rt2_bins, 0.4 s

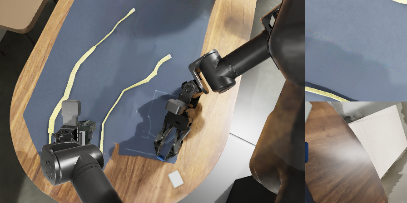R 209 80 33, -1 88 -47, 97 -10 -21, 27. L 499 98 17, 22 -50 -84, -91 -41 0, 0. Camera 169 224 951, 17 -31 -94, -88 -47 0

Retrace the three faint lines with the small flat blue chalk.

0 124 127 128 128 128 128 255 128 128 128 128 128 128 255
